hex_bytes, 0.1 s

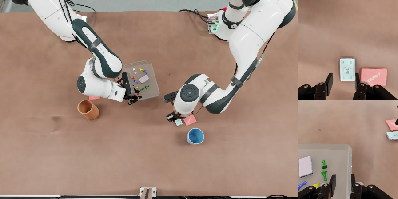R -76 962 387, 63 75 18, 27 0 -96, 32. L 138 982 254, 0 100 -1, 94 0 34, 45. Camera 1037, -2 94 35, 100 2 0

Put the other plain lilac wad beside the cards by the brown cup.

86F72A85084369D75F80D93C7A77F47F98F18608E7
